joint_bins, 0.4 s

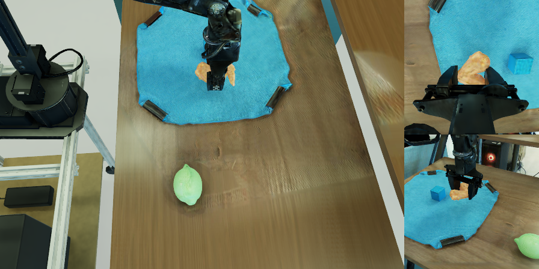R joints 1 5 17 1 66 0, 307 4 55, 1 1 -100, 0 100 1, 41. Camera 285 -350 530, 0 45 -89, 100 -1 -1

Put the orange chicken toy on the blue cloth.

136 132 138 128 111 128 158
